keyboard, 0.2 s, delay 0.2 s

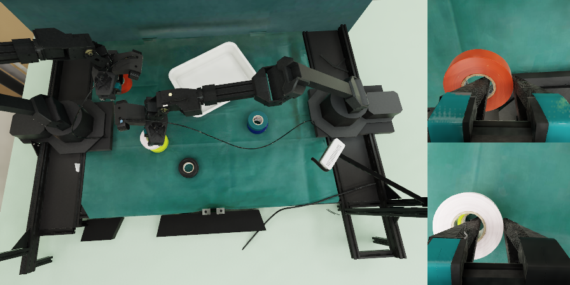R -221 741 256, -41 91 -7, -16 0 99, 25. L -321 687 386, 0 100 -1, -1 -1 -100, 25. Camera 807, -1 96 28, 100 1 0

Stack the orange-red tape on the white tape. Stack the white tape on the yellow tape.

R> x25 L> x25
